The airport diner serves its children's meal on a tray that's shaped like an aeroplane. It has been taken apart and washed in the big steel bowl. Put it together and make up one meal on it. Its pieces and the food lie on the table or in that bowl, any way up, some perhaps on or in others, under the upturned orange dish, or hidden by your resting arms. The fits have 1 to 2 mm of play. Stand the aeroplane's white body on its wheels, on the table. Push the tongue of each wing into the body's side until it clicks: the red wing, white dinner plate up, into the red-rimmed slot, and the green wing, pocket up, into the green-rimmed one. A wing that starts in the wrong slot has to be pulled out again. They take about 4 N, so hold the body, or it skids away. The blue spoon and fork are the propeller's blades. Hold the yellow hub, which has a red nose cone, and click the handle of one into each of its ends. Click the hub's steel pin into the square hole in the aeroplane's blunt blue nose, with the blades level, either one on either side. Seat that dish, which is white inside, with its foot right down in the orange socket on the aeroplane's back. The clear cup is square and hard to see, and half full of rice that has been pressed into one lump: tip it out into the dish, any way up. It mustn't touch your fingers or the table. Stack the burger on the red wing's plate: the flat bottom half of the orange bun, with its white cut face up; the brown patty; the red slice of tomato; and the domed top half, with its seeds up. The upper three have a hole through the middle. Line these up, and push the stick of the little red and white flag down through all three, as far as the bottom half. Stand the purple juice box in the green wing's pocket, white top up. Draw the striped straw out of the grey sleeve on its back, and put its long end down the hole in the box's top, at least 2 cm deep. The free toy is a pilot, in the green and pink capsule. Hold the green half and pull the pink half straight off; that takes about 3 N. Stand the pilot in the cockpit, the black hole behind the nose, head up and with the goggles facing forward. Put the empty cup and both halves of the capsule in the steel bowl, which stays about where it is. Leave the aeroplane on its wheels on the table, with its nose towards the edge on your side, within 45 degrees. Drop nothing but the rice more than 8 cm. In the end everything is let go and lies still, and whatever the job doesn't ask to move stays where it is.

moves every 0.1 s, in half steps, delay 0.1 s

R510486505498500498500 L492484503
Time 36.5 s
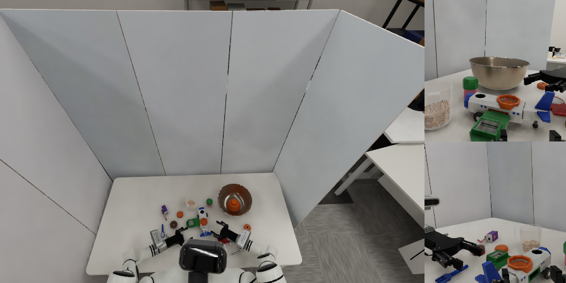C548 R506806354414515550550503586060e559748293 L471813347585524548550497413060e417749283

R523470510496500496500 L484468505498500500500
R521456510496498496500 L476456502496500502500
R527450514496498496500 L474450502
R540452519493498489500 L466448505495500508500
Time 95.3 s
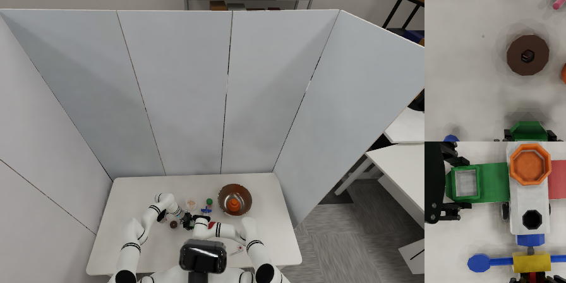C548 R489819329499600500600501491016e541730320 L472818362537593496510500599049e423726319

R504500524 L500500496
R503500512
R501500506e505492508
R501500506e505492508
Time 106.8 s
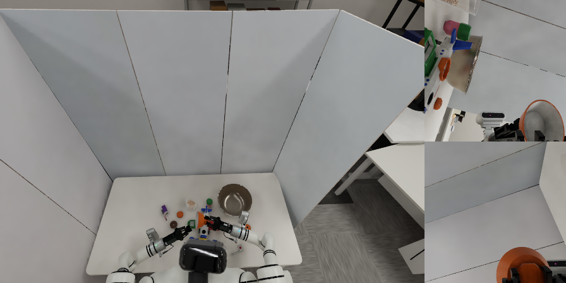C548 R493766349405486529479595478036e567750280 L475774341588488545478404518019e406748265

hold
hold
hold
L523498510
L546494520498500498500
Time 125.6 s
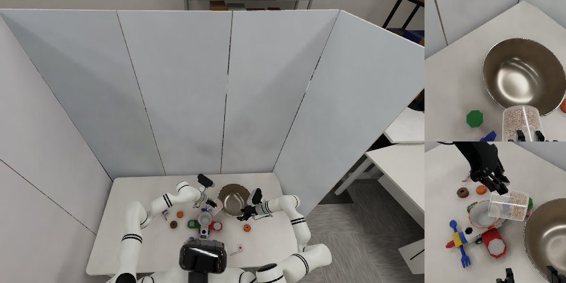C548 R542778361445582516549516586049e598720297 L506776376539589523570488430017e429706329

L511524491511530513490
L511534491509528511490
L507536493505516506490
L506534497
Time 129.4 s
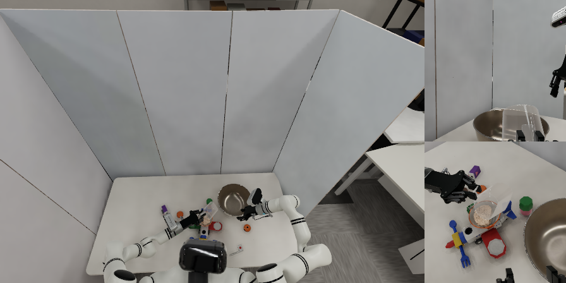C548 R542778361445582516549516586049e598720297 L493783365584505554554501416017e401736297

L504498498
hold
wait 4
L500484500
L500466500
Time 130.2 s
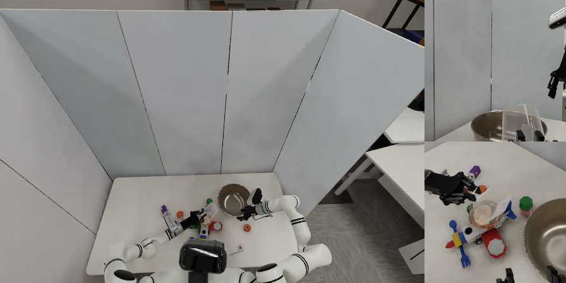C548 R542778361445582516549516586049e598720297 L494782365584504554554500416017e401737297

L515464515493498507490
L531474529487494515490
L560488543480492526490e502502500
L581504551473488533490e549544484
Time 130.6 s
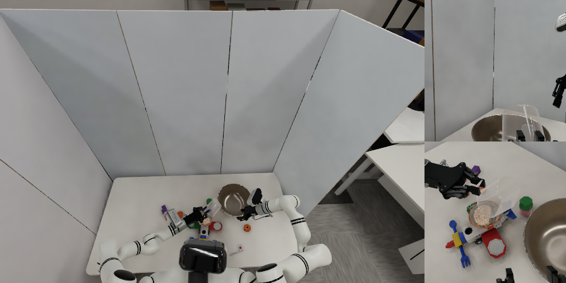C548 R542778361445582516549516586049e598720297 L497776367583510555556500417017e397733298

L592514546469488535490
L596524542467488535490
L606526537467490533490e680528538
L611526534469492535490e675476571
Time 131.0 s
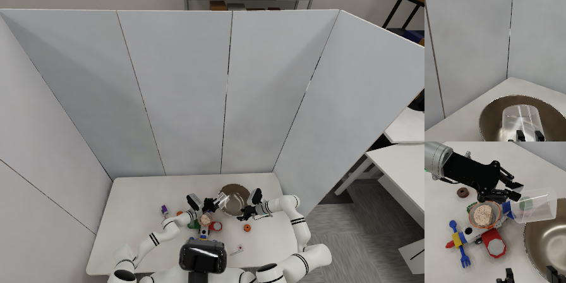C548 R542778361445582516549516586049e598720297 L513779383567546558566499425017e418742299

L600538519474496528490
L580536519486500521490
L544548516493498513490
L527548512
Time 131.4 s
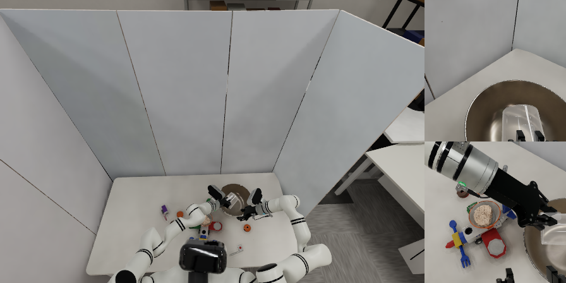C548 R542778361445582516549516586049e598720297 L529788388554566552570499429017e443734311

L515560507
L509562507
L508540505
L506518503
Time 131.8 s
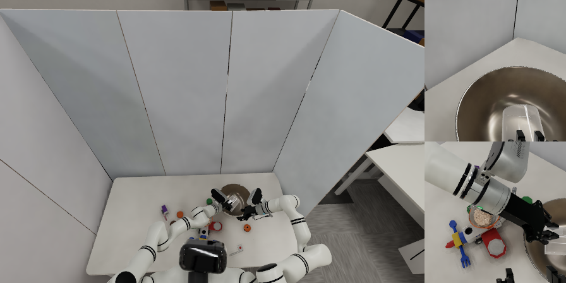C548 R542778361445582516549516586049e598720297 L531801389553567552570500429017e448729315

L506508501
L500508502
hold
hold
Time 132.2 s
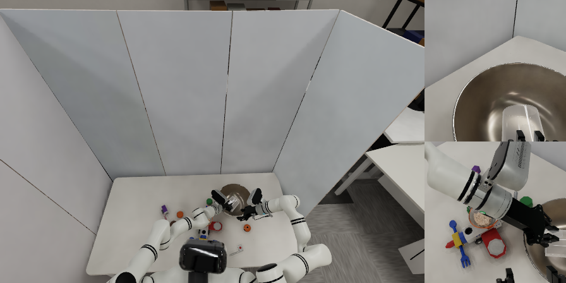C548 R542778361445582516549516586049e598720297 L532804390553567552570500429017e450726316

hold
hold
L500498502500500500515
L500500502500500500515
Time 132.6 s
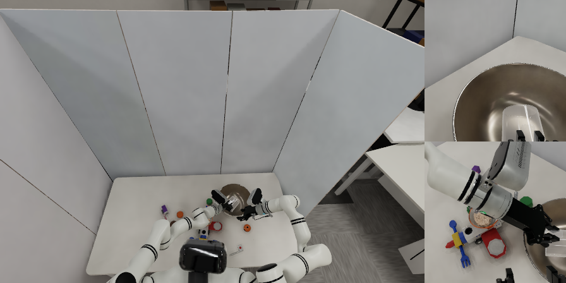C548 R542778361445582516549516586049e598720297 L532803390553567552570499429018e451726316

L500500502500500502512
hold
hold
hold
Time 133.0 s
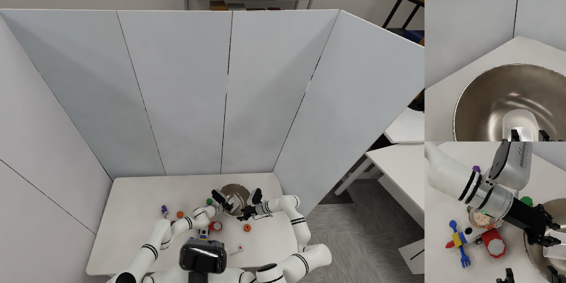C548 R542778361445582516549516586049e598720297 L532803390553567552570500429031e451726316

hold
L495488494
L491476491
L483464493
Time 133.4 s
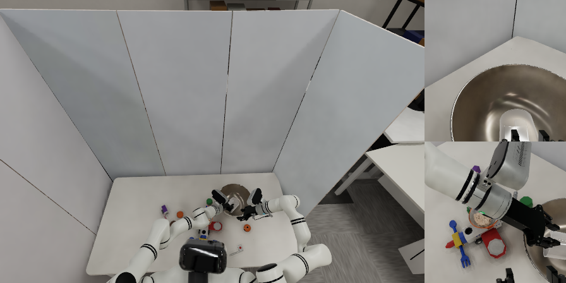C548 R542778361445582516549516586049e598720297 L533801388553567551570499429031e449726317

L475458494
L477456494
L476458496e457482518
L466466501500494500508e459484516
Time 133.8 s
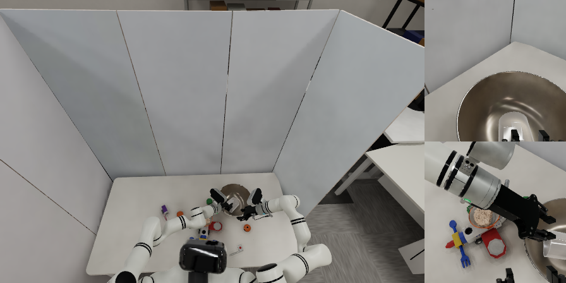C548 R542778361445582516549516586049e598720297 L530793386553567551570499428031e440726319

L455470510502490502508
L424496531504474502505
L402516549504462500500
L385532542502458500500
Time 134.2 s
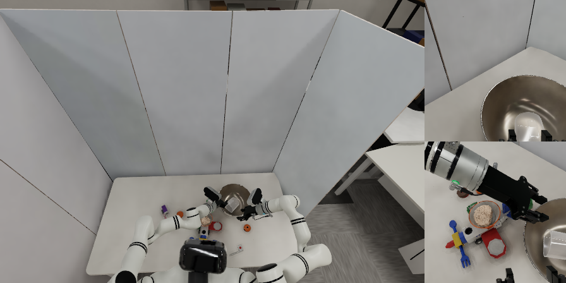C548 R542778361445582516549516586049e598720297 L518789390546566559579500438038e433726319

L390528530504456500500
L387530516504454500500
L386532504504454500500e475452536
L378524507507456505500
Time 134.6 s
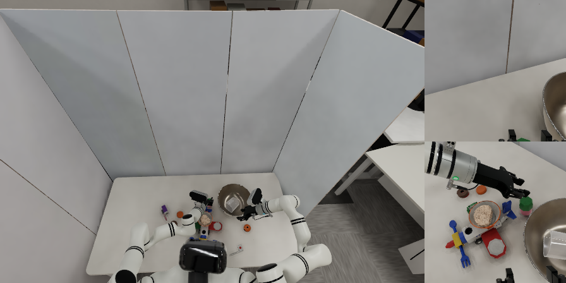C548 R542778361445582516549516586049e598720297 L495797394525565572595499469038e428731315

L378510511508458505500
L387518492506456501500e503484510
L386524484506456501500
L389524474504456504500
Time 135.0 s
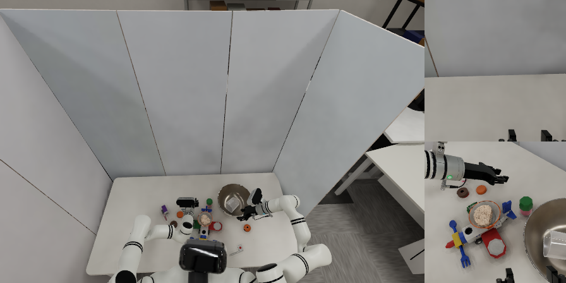C548 R542778361445582516549516586049e598720297 L470801394498562579600500502038e426725320

L388530462502454502500
L395530449504458500500
L400528440504460500500e497518484
L421524443502466500500
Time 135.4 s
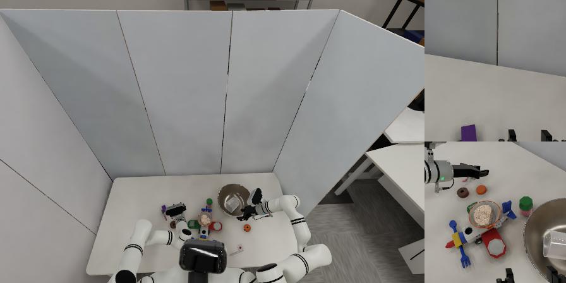C548 R542778361445582516549516586049e598720297 L447806386473559576594500534038e426729317

L437520447500474502500
L454514462500482500500
L468510475500486500500e502496504
L485506487500494500500e507492509
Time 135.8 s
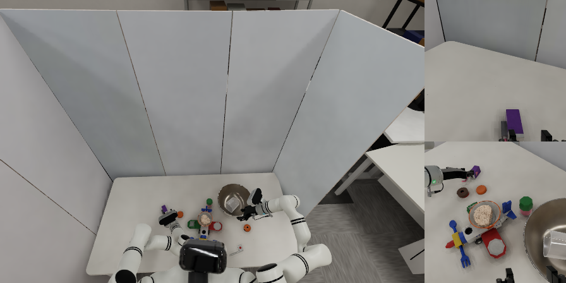C548 R542778361445582516549516586049e598720297 L435810376460559570587500550038e425732314

L496498500
hold
hold
hold
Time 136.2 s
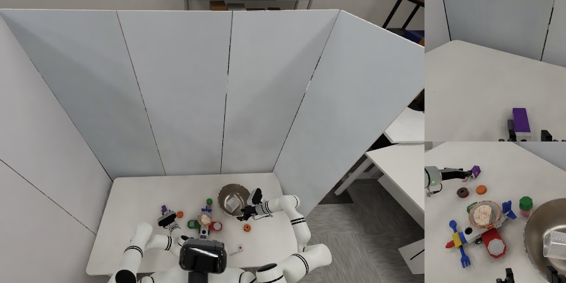C548 R542778361445582516549516586049e598720297 L433810376458558570586500551038e426731315

hold
L493512515
L485524529
L481526530
L486526525
L489520517
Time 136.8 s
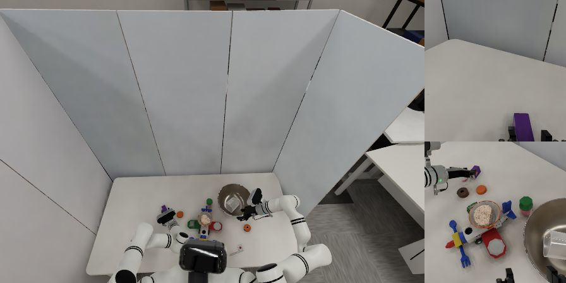C548 R542778361445582516549516586049e598720297 L430814381458558570586500551038e426732315

L493514511
L497508506
L498504502
L500502500500500500471
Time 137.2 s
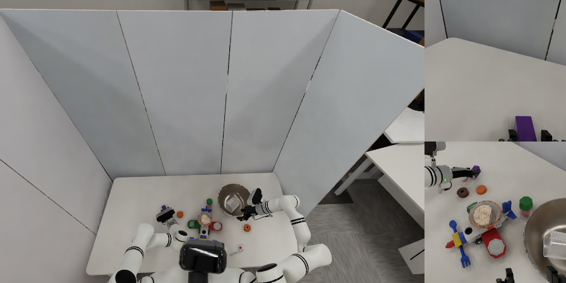C548 R542778361445582516549516586049e598720297 L429816383459558570586500551038e427732314

L500502500500500500471
L500502500500500500481
L500502498500500500486
L500502498500500500486
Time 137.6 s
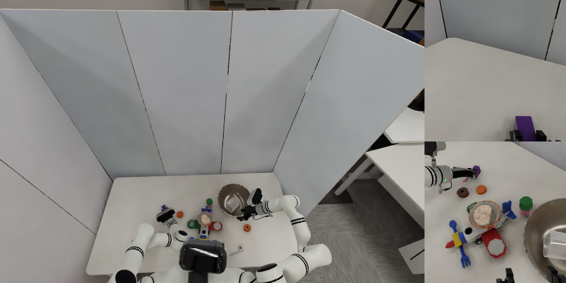C548 R542778361445582516549516586049e598720297 L429816384459558570586500551024e427732314

L500502498500500500486
R482522500502492500510 L500488498
R464542497506484497510 L500474498
R435548494510472495507 L500460504498504504490
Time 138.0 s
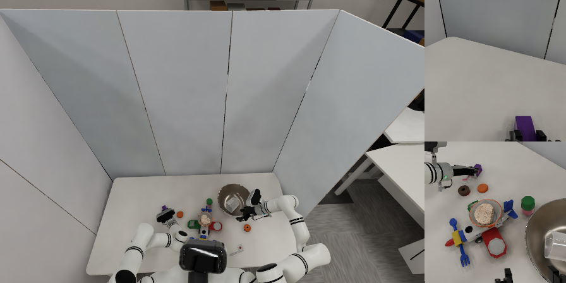C548 R540781361445582515545515588055e597722298 L430816383459559570586500551024e426732315

R417544495514464495500 L503456508497510508490
R407536494514462495500 L517468507489522517490
R409532494514462495500 L525480506484530525490
R429552496510470497500 L532488503482534528490
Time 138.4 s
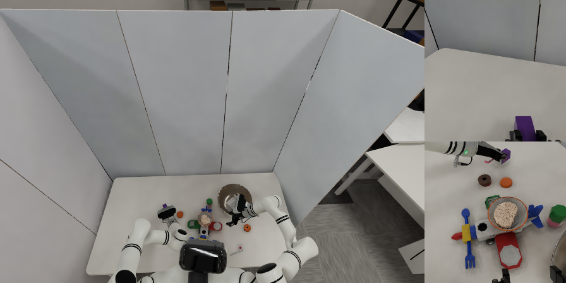C548 R526789359446584509526506596059e591726303 L431810383461560570590508543024e424728318

R450578498506482497500 L534490503480538528490
R476580498502492500500e459538496 L536490503480538528490e497490506
R486566499e467534489 L534488503483538530490e496494502
R494550497 L532492497484536527490
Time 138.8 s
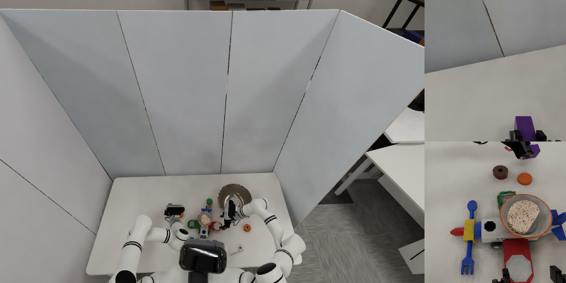C548 R516804359447584505509500600059e581732306 L440808382468563571593536509023e425723321

R494536497 L530490497484536527490
R498518498 L532488499484538527490
R500506498 L532488497485540529490e492496501
L532488497485540529490e488504497
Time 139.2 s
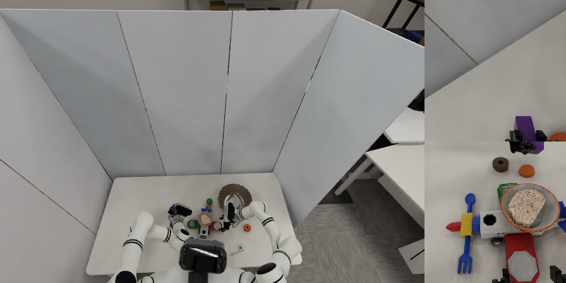C548 R516810359446584505510501600059e579735305 L446807381475566571581554478023e426720323

L523494492486536527490
L523492492487536529490
L530490493487540529490
L532488493489542529490e492500499
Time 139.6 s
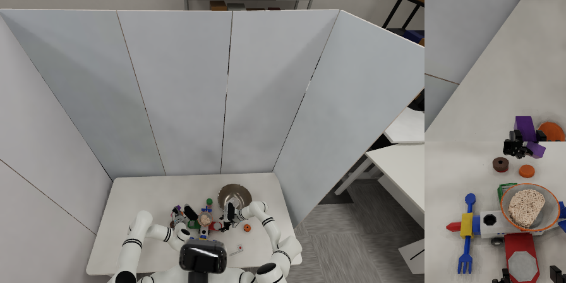C548 R516810359446584505510501600059e579735305 L452806379480569569557566451023e426719324

L526488494489540529490e485508493
L519494488490536527490
L521492488490538527490
L525488488490540529490
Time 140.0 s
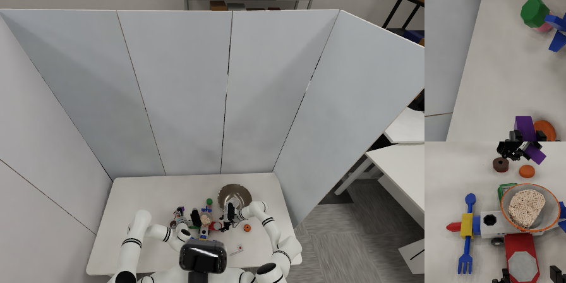C548 R516810359446584505510501600059e578735305 L457805376485572568524569432023e425717324

L523486490490540529490e492500499
L523488490490542529490e483510493
L515494487492538527490
L515492485492540529490
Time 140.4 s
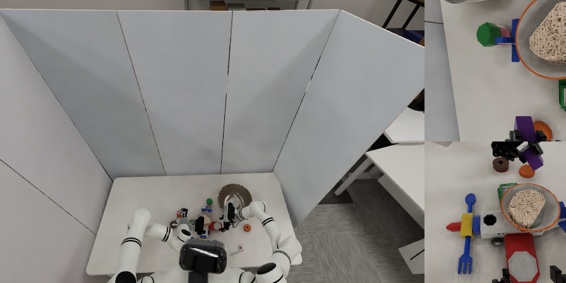C548 R516810359446584505510501600059e578735305 L462803373490574566486565425023e425716325

L521488486492542529490e496494502
L519488486494542529490e490504497
L513492483494538527490
L513492483492540529490
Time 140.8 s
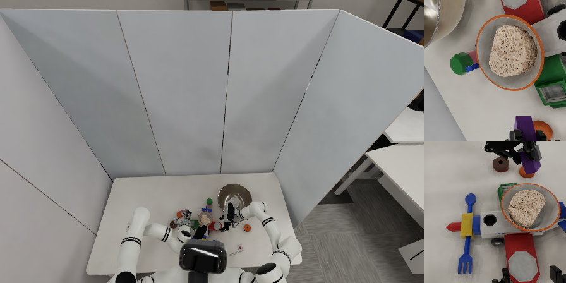C548 R516810359446584505510501600059e578735305 L466802369494576564450554432023e425714326

L517488486494542529490e496494502
L517488484496544526490e488504497
L510494481494540525490
L508492481494542529490
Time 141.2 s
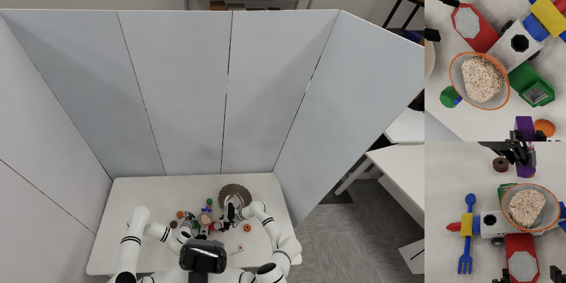C548 R516810359446584505510501600059e578735305 L469801365498579562421537451023e425712326

L511488485496542528490e498496502
L513488483496542526490e490506497
L508492479496540524490
L508494481496540524490
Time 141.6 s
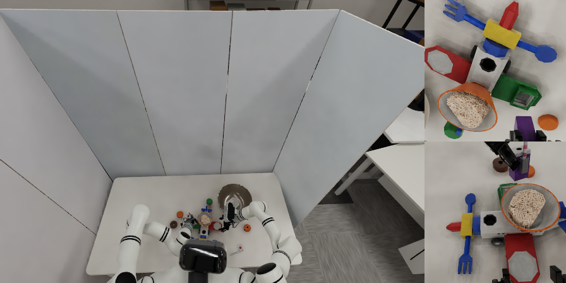C548 R516810359446584505510501600059e578735305 L471799361501581559404516479023e425710327

L509494485498538524490e498500500
L507510491499526516490e489528489
L503528492499510506490
L500528498
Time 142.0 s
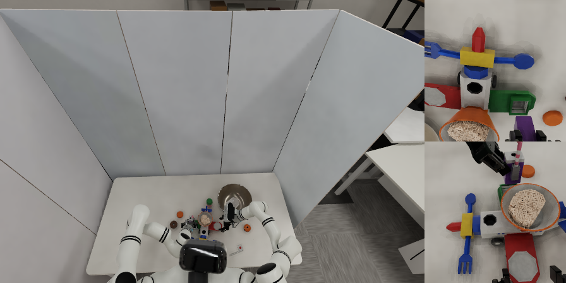C548 R516810359446584505510501600059e578735305 L473801358502582557400502501023e425711327

L502522500e486540481
L500510502e484534483
L498506498
hold
